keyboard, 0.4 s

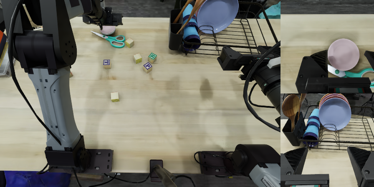R 305 304 284, 1 25 97, 100 0 -1, 92. L -165 475 599, 3 78 63, 100 -1 -4, 88. Camera 526, 0 91 41, 100 0 0

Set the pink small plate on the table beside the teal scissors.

R> a1 L> a1 f16 w5
